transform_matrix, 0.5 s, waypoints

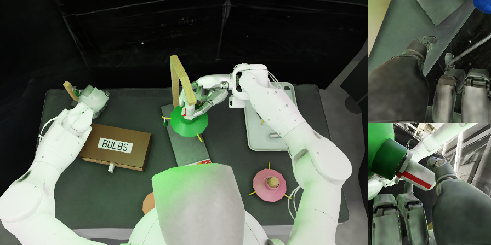R 459 5 326, -71 63 -31, -70 -69 20, 46, tips -52 -67 200, -49 -122 200, -26 -78 97, -6 -80 91, 13 -86 81. L 608 348 102, 42 21 -88, 88 -34 34, 27, tips -45 78 195, -45 114 195, -25 79 97, -4 81 92, 15 86 82. Camera 48 38 1169, 40 -2 -92, -3 -100 0
right matrix: 0.087 -0.698 -0.711 0.459 -0.354 -0.689 0.633 0.005 -0.931 0.197 -0.307 0.326; gripper: 0.046; thumb: -0.052 -0.067 0.200; index: -0.049 -0.122 0.200; middle: -0.026 -0.078 0.097; ring: -0.006 -0.080 0.091; little: 0.013 -0.086 0.081
left matrix: 0.225 0.878 0.421 0.608 0.917 -0.337 0.212 0.348 0.328 0.339 -0.882 0.102; gripper: 0.027; thumb: -0.045 0.078 0.195; index: -0.045 0.114 0.195; middle: -0.025 0.079 0.097; ring: -0.004 0.081 0.092; little: 0.015 0.086 0.082

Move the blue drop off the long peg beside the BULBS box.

right matrix: 0.086 -0.698 -0.711 0.459 -0.354 -0.688 0.633 0.005 -0.931 0.197 -0.307 0.326; gripper: 0.048; thumb: -0.052 -0.068 0.200; middle: -0.026 -0.077 0.097; little: 0.013 -0.087 0.081
left matrix: 0.251 0.866 0.433 0.644 0.912 -0.361 0.193 0.419 0.324 0.347 -0.880 0.088; gripper: 0.029; thumb: -0.045 0.079 0.194; index: -0.044 0.114 0.195
